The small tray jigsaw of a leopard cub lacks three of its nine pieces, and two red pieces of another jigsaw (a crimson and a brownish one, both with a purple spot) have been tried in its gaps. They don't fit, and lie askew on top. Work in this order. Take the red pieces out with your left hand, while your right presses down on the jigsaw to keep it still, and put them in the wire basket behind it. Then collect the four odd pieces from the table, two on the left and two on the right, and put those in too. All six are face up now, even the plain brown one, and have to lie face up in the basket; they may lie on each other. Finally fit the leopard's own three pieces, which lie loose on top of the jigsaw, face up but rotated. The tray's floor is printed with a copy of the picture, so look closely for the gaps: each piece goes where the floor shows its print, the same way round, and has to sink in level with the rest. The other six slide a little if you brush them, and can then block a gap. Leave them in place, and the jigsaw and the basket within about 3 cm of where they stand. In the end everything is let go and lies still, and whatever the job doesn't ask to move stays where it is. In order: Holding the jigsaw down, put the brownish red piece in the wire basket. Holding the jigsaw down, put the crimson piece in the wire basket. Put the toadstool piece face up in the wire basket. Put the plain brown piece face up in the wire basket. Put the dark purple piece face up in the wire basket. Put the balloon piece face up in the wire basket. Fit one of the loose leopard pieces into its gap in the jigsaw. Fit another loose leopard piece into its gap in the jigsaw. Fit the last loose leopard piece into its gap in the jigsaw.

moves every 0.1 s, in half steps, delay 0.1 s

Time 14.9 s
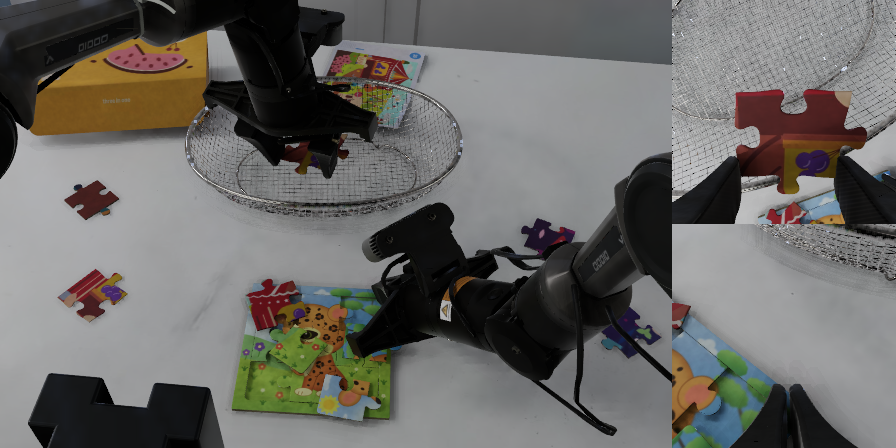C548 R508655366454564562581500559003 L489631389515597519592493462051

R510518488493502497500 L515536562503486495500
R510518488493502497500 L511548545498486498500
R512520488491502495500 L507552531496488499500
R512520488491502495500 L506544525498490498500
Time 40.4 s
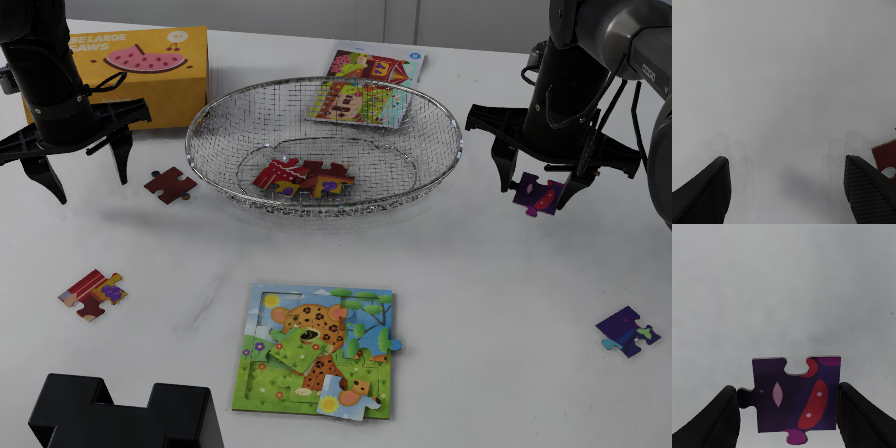C548 R549642389499599510592505460053 L428651400502600503592496540062

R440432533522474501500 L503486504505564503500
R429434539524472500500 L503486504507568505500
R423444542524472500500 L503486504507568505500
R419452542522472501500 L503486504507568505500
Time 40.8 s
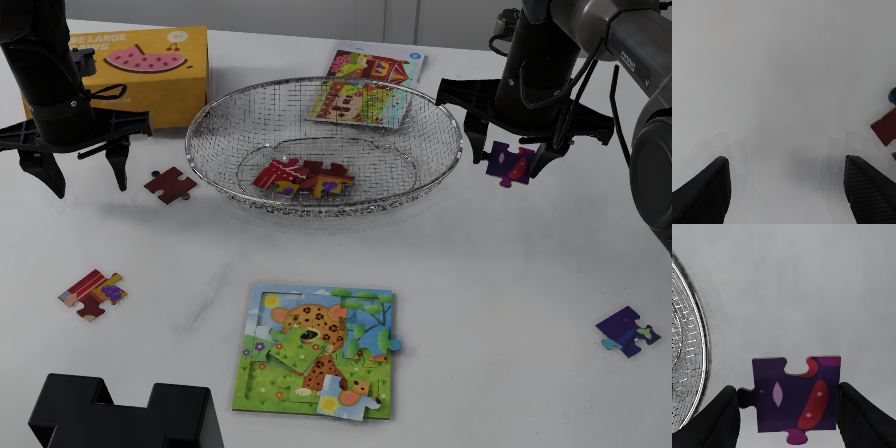C548 R540635394497598519596508472053 L428651400503600503600497509062

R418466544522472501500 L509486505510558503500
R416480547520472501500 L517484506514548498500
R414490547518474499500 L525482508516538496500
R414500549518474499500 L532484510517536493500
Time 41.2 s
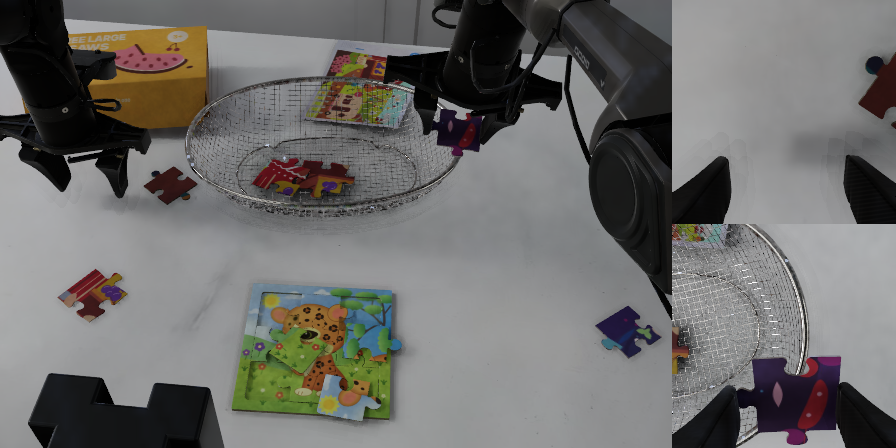C548 R527630400493596528599511487053 L429651400504600506598497480062

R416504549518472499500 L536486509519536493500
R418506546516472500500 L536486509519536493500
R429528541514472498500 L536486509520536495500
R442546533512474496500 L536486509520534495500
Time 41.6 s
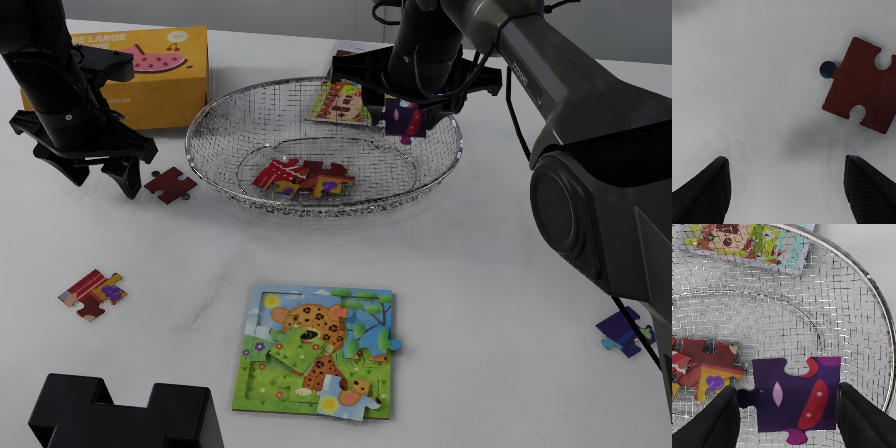C548 R514632407489593534599511502053 L433651401510599512593495463062

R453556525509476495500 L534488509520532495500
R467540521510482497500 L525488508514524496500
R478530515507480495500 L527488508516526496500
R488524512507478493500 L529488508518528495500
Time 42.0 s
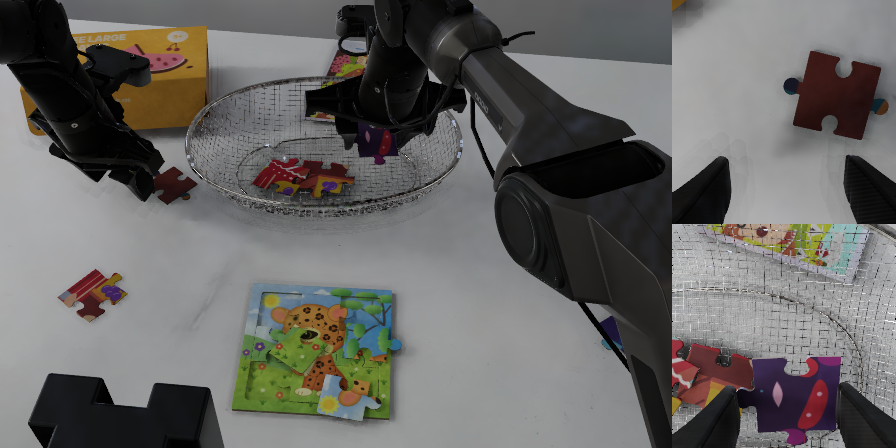C548 R507642409487593533599509513053 L437651402515597518586496449062

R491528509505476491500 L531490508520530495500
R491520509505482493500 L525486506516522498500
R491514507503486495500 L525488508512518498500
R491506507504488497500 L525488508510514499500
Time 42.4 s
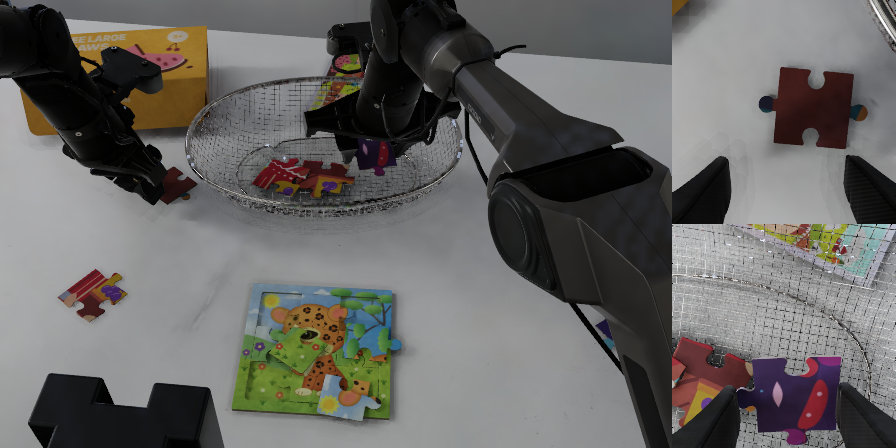C548 R507647409488594532597505522053 L440652402519596522579498439062

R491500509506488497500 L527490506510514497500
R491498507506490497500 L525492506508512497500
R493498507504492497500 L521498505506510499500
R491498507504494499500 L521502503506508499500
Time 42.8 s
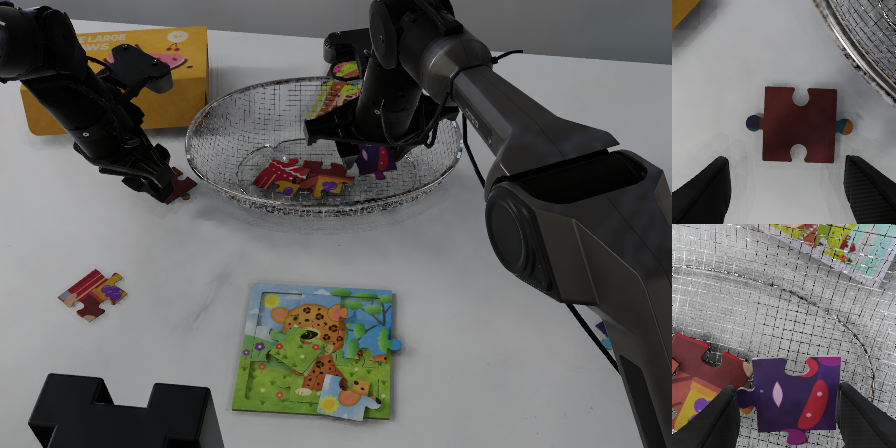C548 R507649409488594531596504526053 L443652403522595524576499435062

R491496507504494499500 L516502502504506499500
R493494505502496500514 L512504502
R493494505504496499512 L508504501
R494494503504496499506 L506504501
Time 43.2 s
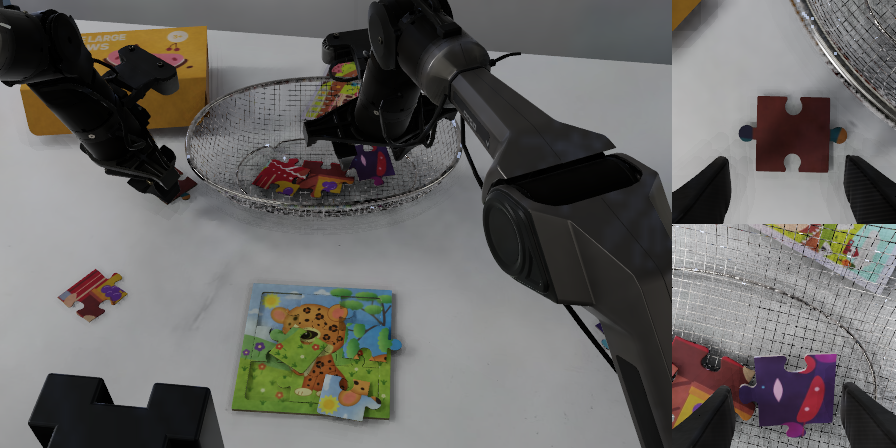C548 R507649410488594531596504527061 L444652404522594525575500434062

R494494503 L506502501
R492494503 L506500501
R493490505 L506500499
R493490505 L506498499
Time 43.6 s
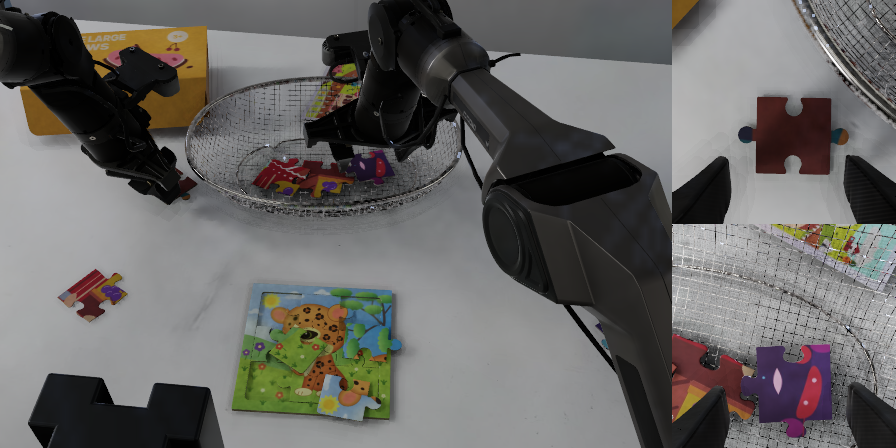C548 R507650410488594531596504527064 L444653404522594525575500433062

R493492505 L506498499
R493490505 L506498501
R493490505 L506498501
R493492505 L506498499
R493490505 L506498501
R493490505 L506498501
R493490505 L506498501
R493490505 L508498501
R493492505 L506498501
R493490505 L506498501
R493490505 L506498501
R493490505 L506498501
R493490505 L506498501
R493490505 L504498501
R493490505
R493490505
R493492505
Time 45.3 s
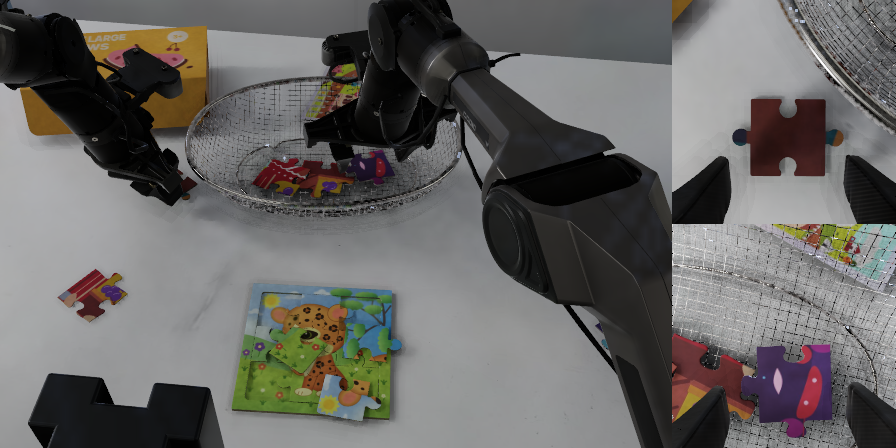C548 R507650410488594531596503528064 L445653403523594525574500433062

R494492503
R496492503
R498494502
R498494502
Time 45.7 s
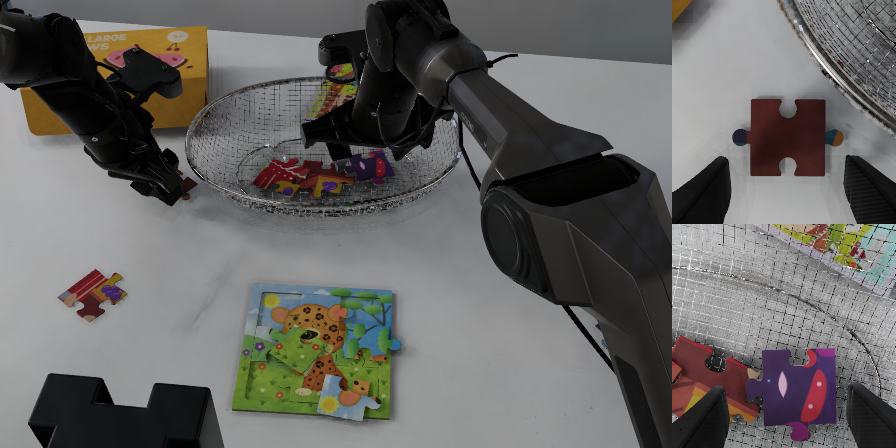C548 R506650410487594532596503529064 L445653403523594525574500432062

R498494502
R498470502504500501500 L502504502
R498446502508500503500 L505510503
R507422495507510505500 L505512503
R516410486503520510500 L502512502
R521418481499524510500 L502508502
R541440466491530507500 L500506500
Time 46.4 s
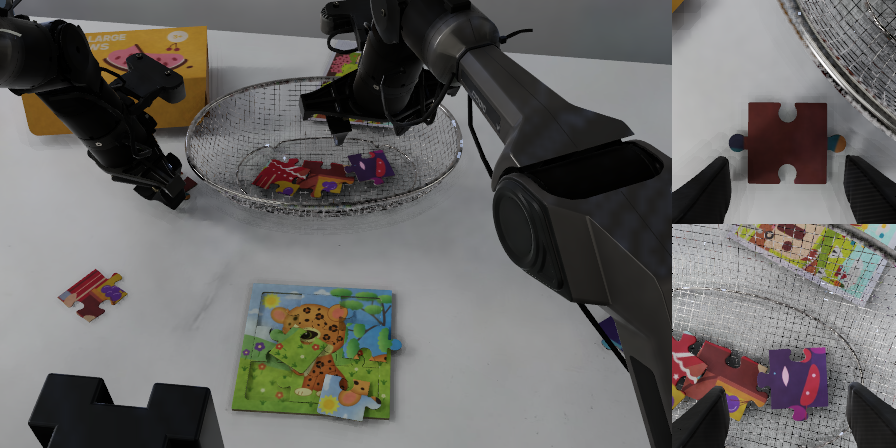C548 R506636409486592537597506523064 L446655404523594525574500433062

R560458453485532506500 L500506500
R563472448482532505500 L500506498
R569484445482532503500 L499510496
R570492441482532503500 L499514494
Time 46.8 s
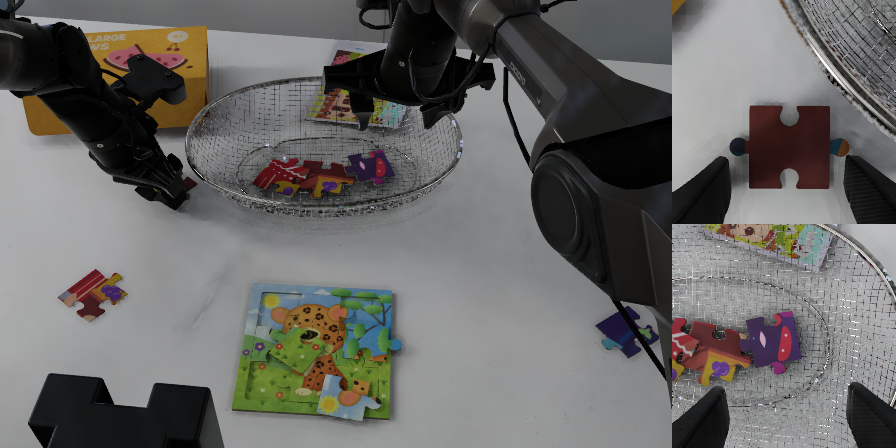C548 R514630403489594533599509509064 L446655404523594526574500432062

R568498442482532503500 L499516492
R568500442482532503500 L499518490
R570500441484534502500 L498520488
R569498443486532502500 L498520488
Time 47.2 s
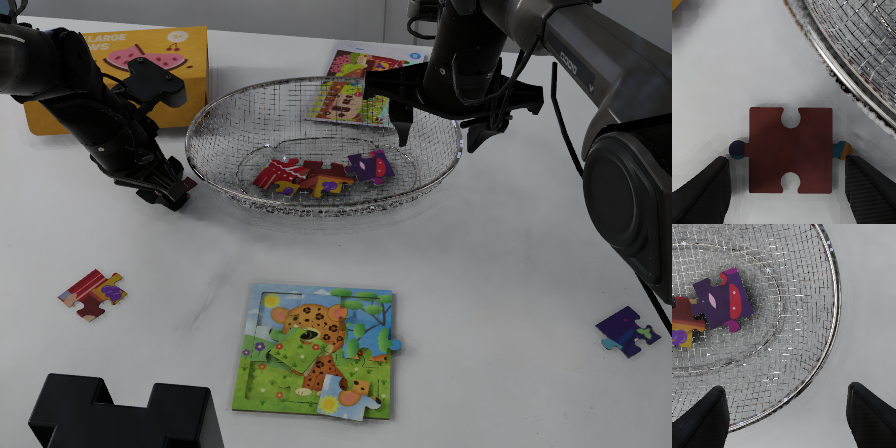C548 R524630394493596526599509493064 L446657405523594527574501433062

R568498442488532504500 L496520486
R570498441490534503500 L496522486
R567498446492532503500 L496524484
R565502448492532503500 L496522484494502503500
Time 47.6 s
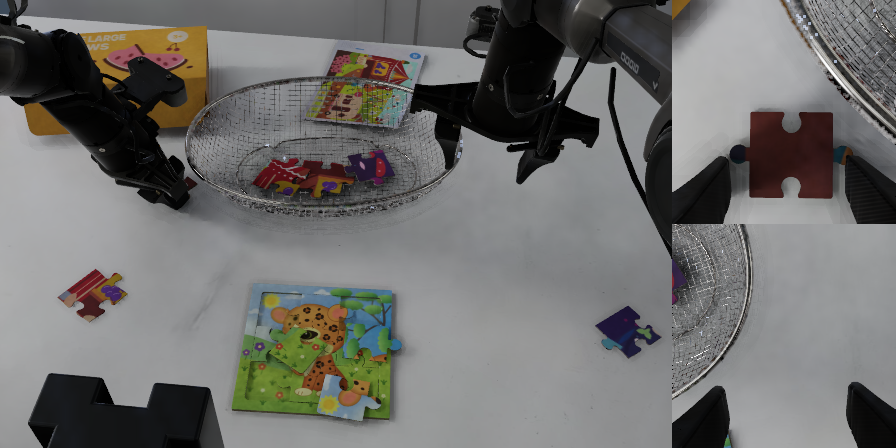C548 R536630384496598519597509476064 L446656405524593528574501433062

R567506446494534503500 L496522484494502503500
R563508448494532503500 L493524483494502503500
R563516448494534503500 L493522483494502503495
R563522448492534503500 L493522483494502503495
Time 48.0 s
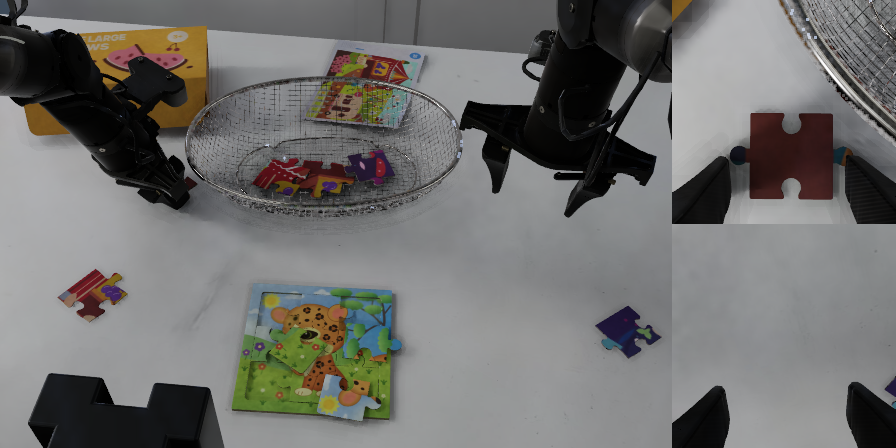C548 R546631375498599516591508460064 L446656405524593528574501433061

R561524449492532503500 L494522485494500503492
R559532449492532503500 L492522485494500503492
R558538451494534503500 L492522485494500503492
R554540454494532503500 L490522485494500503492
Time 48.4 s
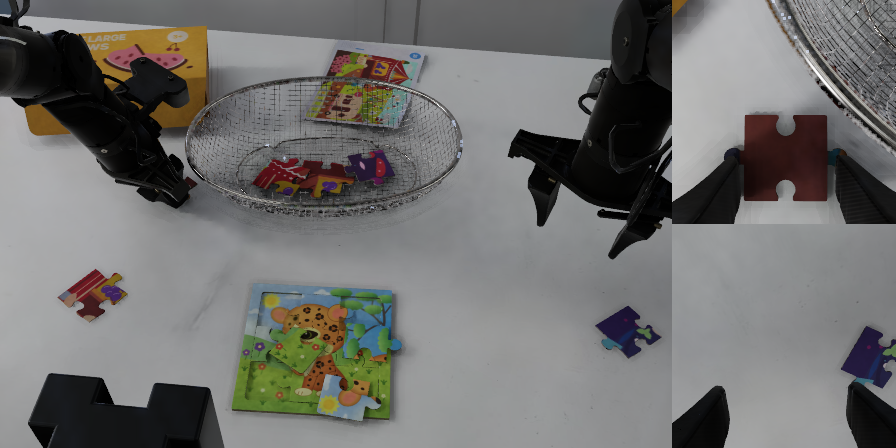C548 R556636366500599511583506445064 L447657405525593528574501432051

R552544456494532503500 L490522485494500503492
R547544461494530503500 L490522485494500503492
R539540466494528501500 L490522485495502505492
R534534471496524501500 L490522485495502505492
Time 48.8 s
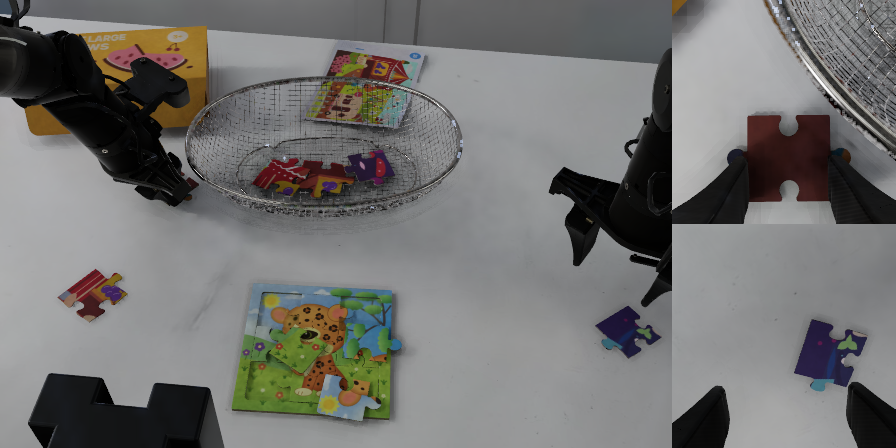C548 R564643359500600507574505433064 L447657405525593528574501432043

R521522481498516500500 L490522485494500503495
R516524486496518503500 L488522486495500505506
R512524488494522503500 L488522486495502505500
R512528486494524503500 L488522486494500503500
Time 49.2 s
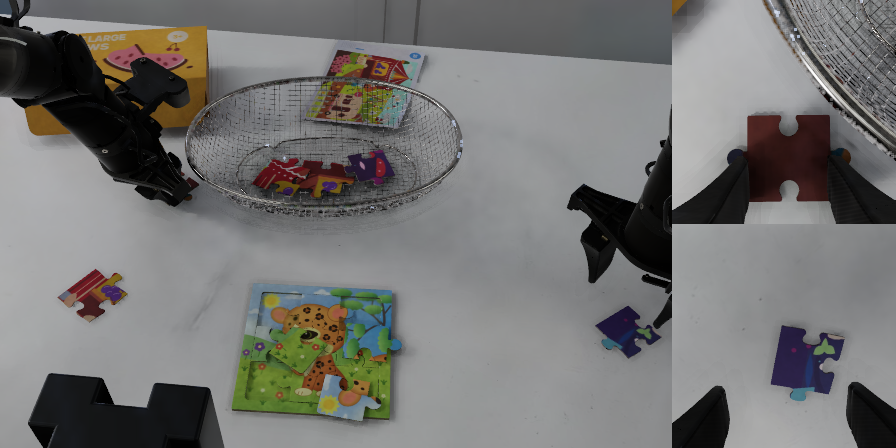C548 R568646357501600507567505425064 L447657405525593528574501432042

R512530484492522503500 L488522486495500505500
R510528484492518503500 L488522486495502505500
R508522487494514501500 L488522486494500503500
R504524489494516501500 L488522486495500505500
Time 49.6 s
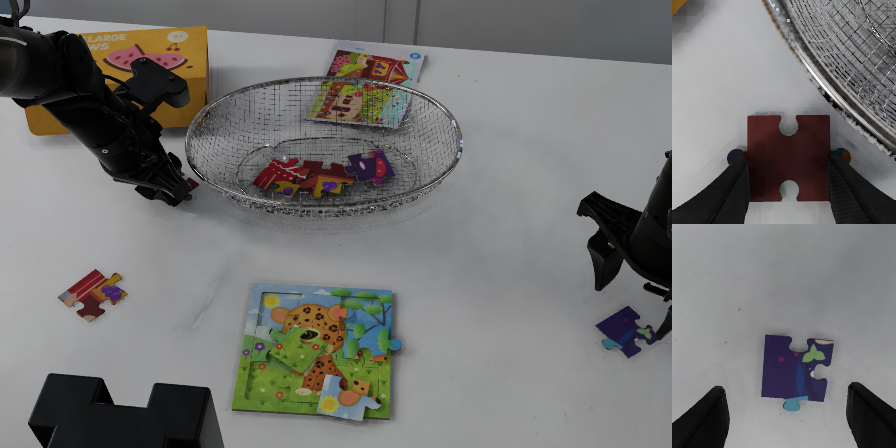C548 R569649356501600505561504421064 L447657405525593528574501432042

R505526491492518501500 L490522485495502505500
R503522492492516503500 L490522485494500503500
R503518492494512503500 L488522486495500505500
R503514493496508501500 L488524486493500505500
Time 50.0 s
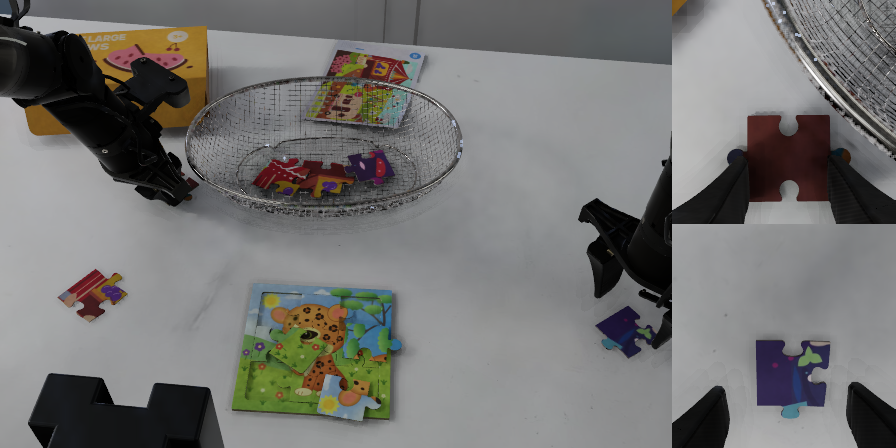C548 R569651355500600503555502417064 L447657405525593528574501432042

R503512495496506501500 L488522486492500503500
R503510493496506501500 L488522486494500503500
R501510494496506501500 L490522485495502505500
R501508496 L490522485495500505500
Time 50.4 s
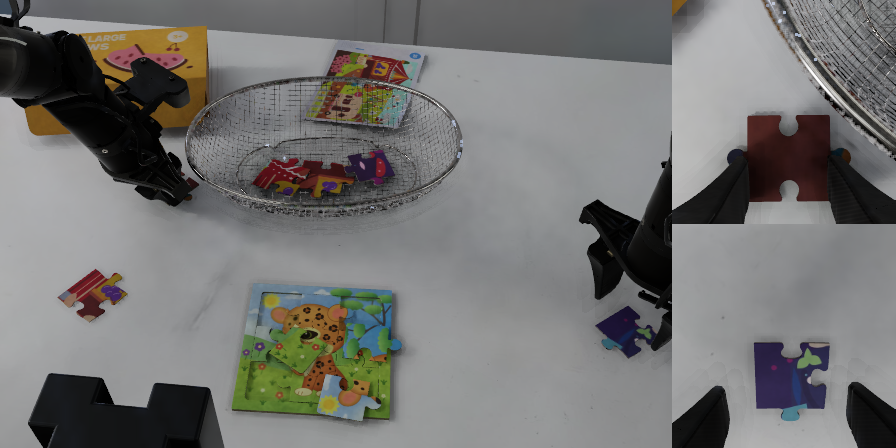C548 R569652355500600503554502416064 L447657405525593528574501432042

R501508496 L490522485494500503500
R501508494 L488522486494500503500
R501508494 L488522486495500505500
R501508494 L488522486493500505500
R501508496 L488522486494500503500
R501508496 L488522486494500503500
R501506496 L488522486495500505500
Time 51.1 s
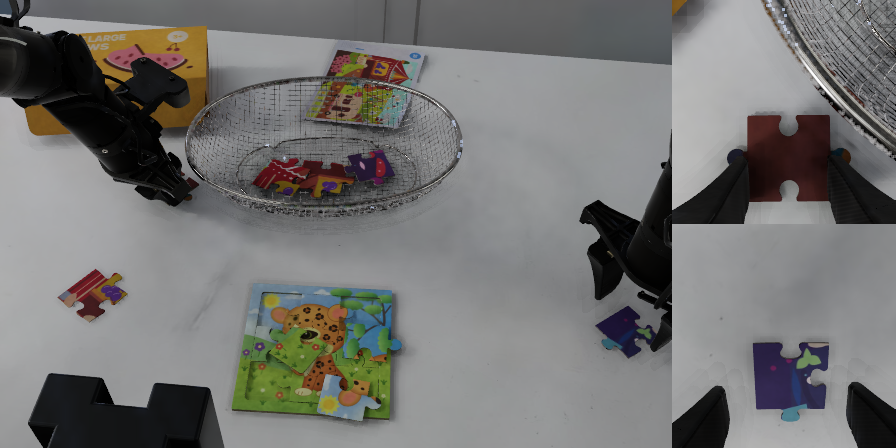C548 R569652355500600502553502415064 L447657405525593528573501432042

R501506496 L490522485493500505500
R501506496 L490522485492500503500
R501504496 L488522486494500503500
R501506496 L488522486494500503500
R501506496 L490522485493500505500
R501504496 L490524485493500505500
R501504496 L490522485494500503500
R501506496 L488522486494500503500
R501506496 L488522486495502505500
R501504496 L490522485495502505500
R501504496 L490522485492500503500
R501506496 L488522486492500503500
R501506496 L488522486495500505500
R501506496 L490522485495500505500
R501512496 L495502493492500503500
R499518496498504500500 L498480500494500503500
R499520496 L487462496495500505500
R499522496 L477446493497500505500
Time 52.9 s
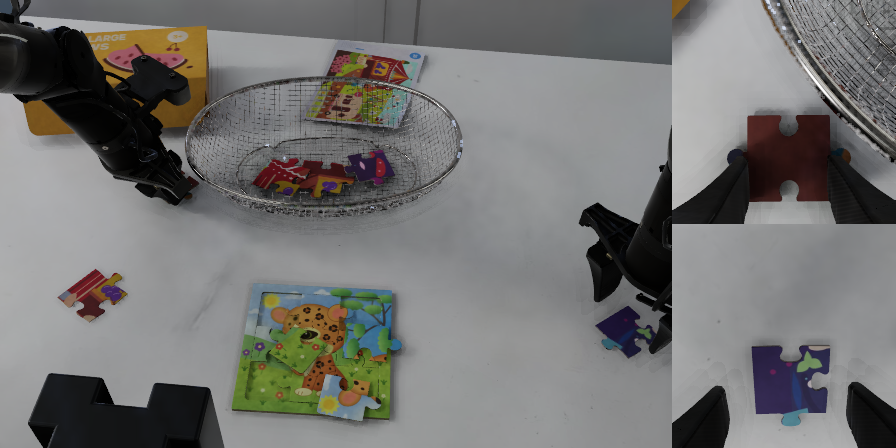C548 R569653355500600502553502415064 L447656405524593526574500432042

R499518496 L464428491499500506500
R499516494 L458414492499498508500
R499512494 L454414493499498508500
R499514494 L475412494497498508500
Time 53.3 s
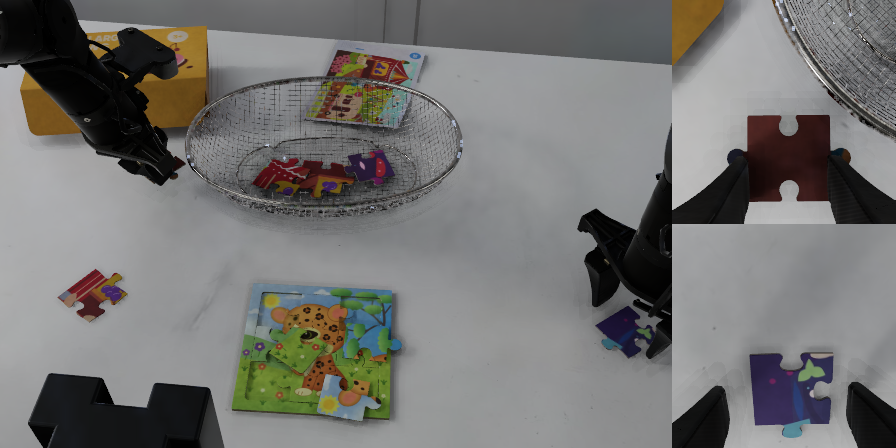C548 R569656355501600502552502415064 L444646404522594526573501431042

R499516492 L495412495495498509500
R499516492 L503420493495496507500
R497516492 L533444493495498505500
R497516492 L558466498495498505500
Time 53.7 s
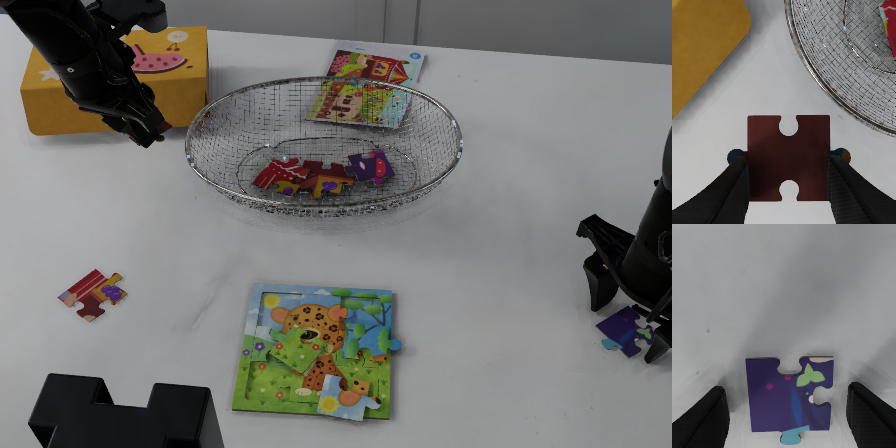C548 R569657355501600502552502415064 L444633405519595525573503432042

R497516492 L571480500492500503500
R497518492 L575494499493498505500
R499518490 L573502499491498505500
R499520490 L571502502493496505500
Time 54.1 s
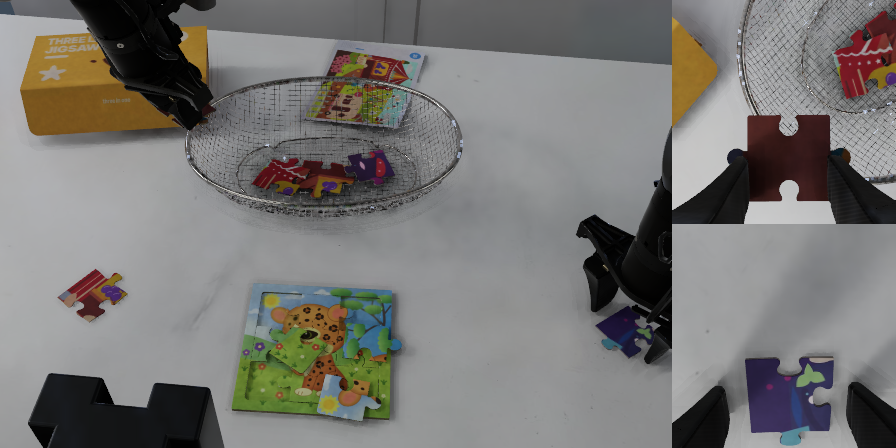C548 R569657355501600502552502415064 L457629406520595523573501431042

R499520490 L571506504497496505500
R499520490 L571512504500496502500
R499518492 L569514504
R497518492498502500495 L553534504499498504500
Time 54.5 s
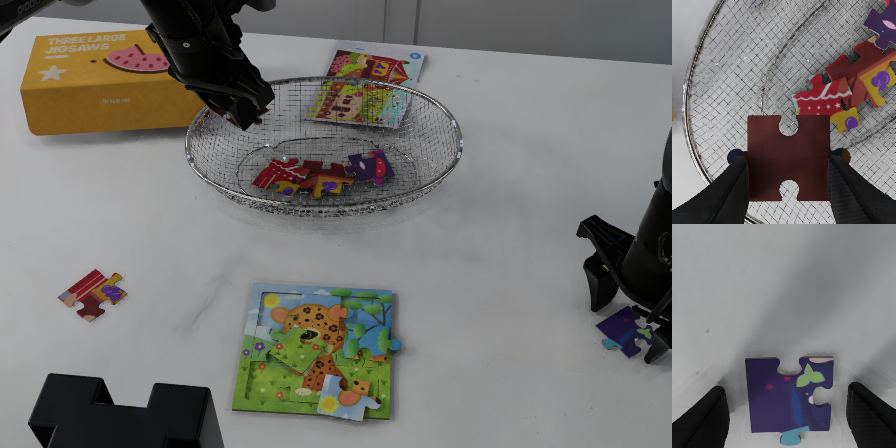C548 R569657355501600503552502415064 L471631407519596522573501431042

R497518490498502500495 L537548505495498507500
R497518492498502502492 L525554502495496509500
R497518494498500502492 L514546502495496509500
R497518494498500500492 L506538501497496508500
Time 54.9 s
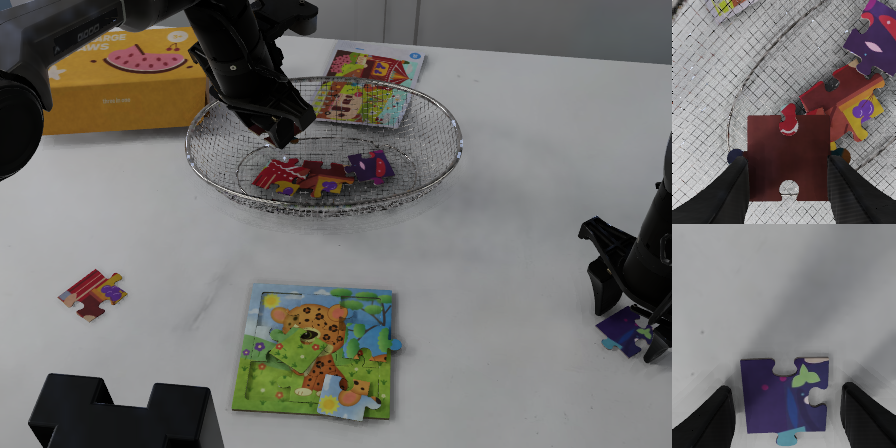C548 R570657354501600502552502414056 L479639408518596520573501431042

R495518495498500500492 L498528502497498508500
R495518495498500502492 L492524501499498508500
R497518494498500502492 L492518501499498508500
R497518494498500500492 L492516501499496506500
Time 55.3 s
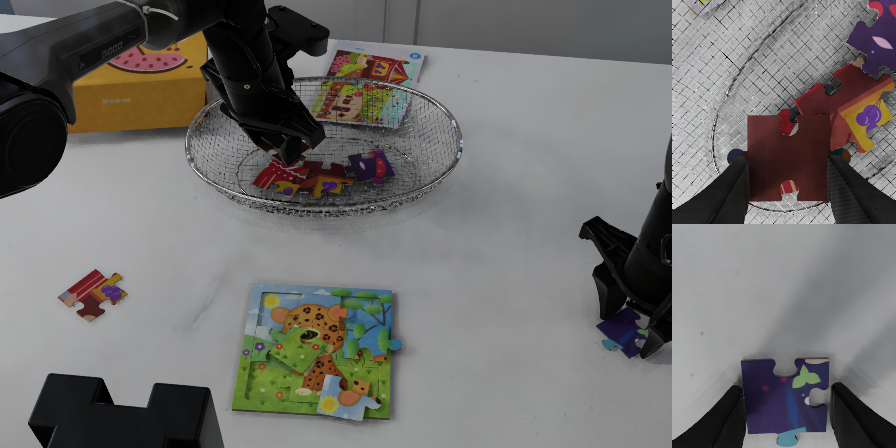C548 R570657354501600503552502414045 L480644408515597518573502431042

R495518495496500501492 L492514501499496506500
R495518495496500503492 L492512501499498506500
R497518494498500502495 L492512503499498506500
R497518494498500500506 L492508501499498506500
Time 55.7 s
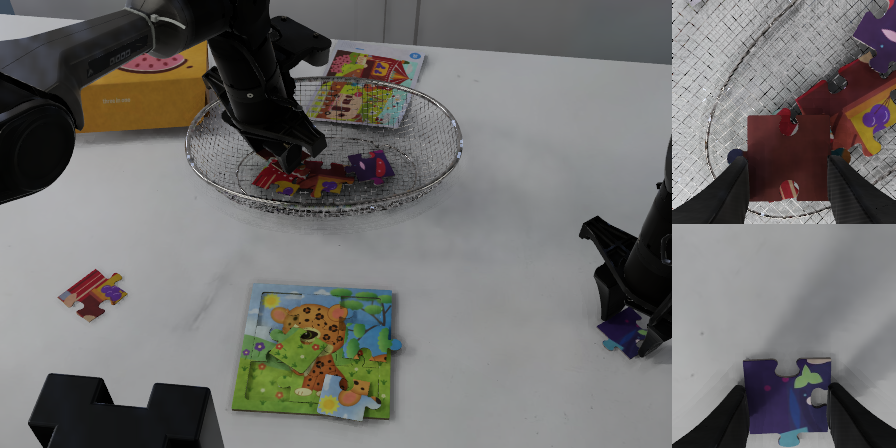C548 R570657354501600503551502414043 L480647408513598517573502432042

R495518495 L492506499499498506500
R495518495 L492504499499498506500
R497518494 L492500499499498506514
R497520494 L490500499499498506512
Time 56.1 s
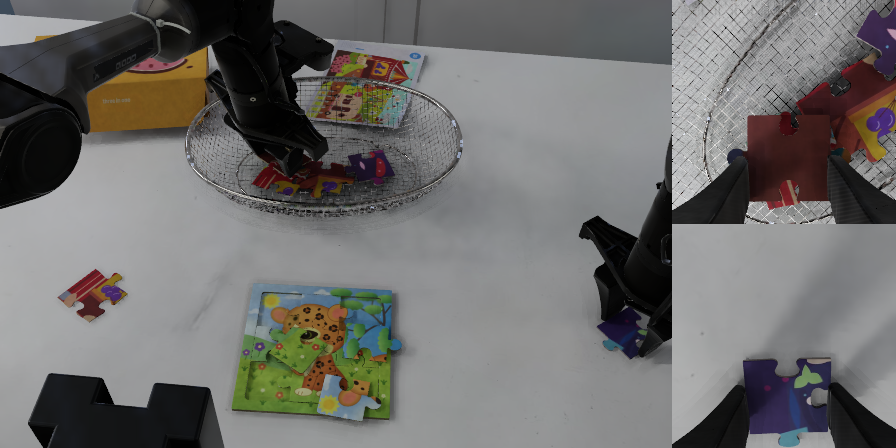C548 R570657354501600503551502414043 L481648408512598517573503432045

R497518494 L490498497499498504506
R497518494 L490498497
R497520494 L490498499
R497518494 L490498499
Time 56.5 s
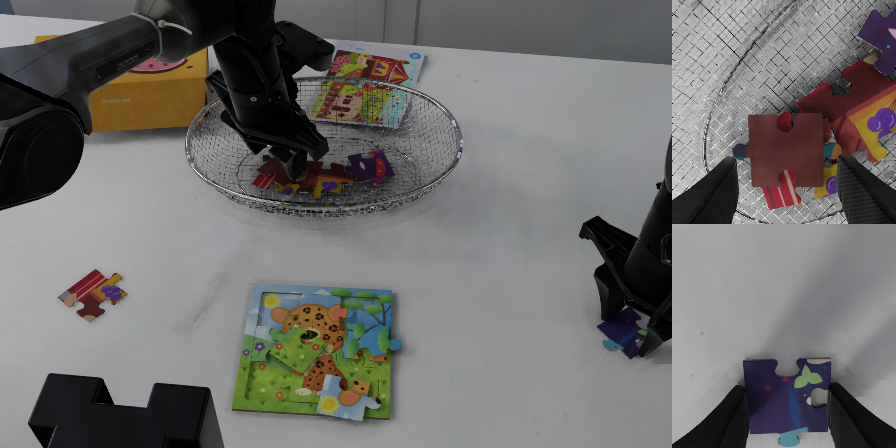C548 R570657354501600503551502414043 L481648408512598517573503432054

R497518494 L490498499
R497518494 L490498499
R497518494 L490498499
R497518494 L490498499
R497520494 L490498497
R497520494 L492500499
R497518494 L494500501
R497518494 L494498499
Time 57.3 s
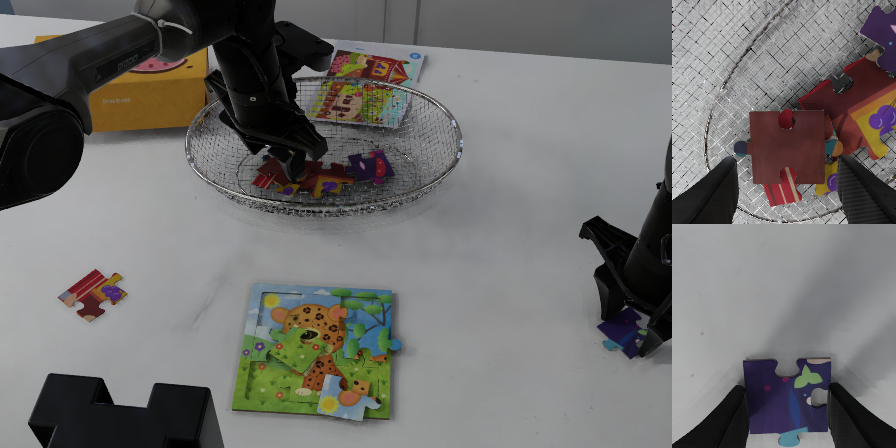C548 R570657354501600503551502414043 L480648408511598517573503432054

R497518494 L494498501
R497518494 L496498501
R497518494 L494498501
R497518494 L494500501
R497518494 L494500501
R497518494 L494500501
R497518494 L494500501
R497518494 L494500501
R497518494 L496500499
R497518494
R497518494
R497518494
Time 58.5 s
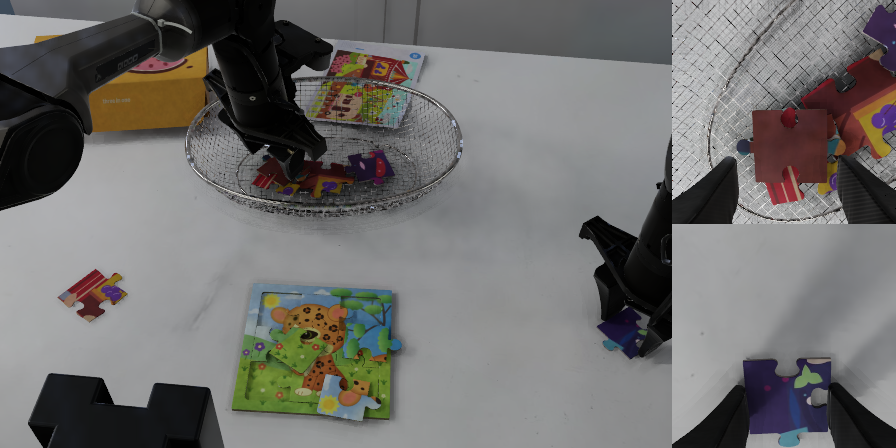C548 R570657354501600503551502414043 L480648408511598517573504432054

R497498496 L498474498504500497500
R500480500 L498448498509500495500
R491460505 L484412486511500494514
R480440513 L472386478513498494514
R461430526502494502500 L457410466508498497507
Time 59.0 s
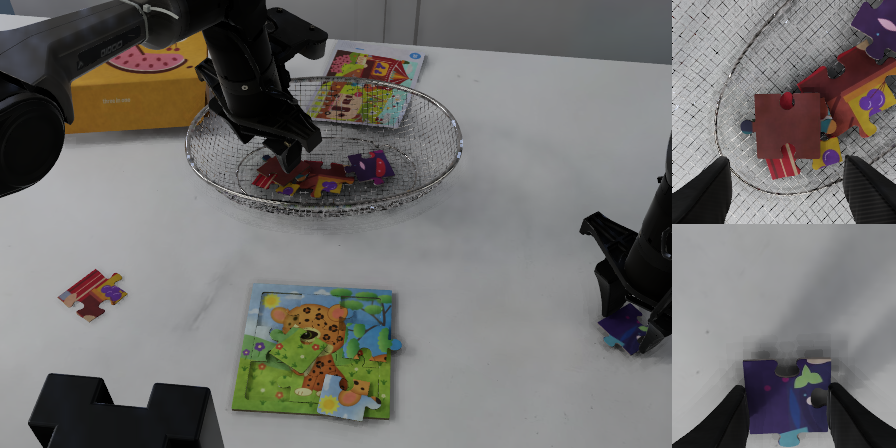C548 R569654355501600502551501414043 L478638405512597520573505432067

R448430534506488501500 L443444456500498502500
R441434537506484501500 L436472451493498505500
R455450527506490501500 L452486465495500505500
R451454527506490501500 L452490463495500505500
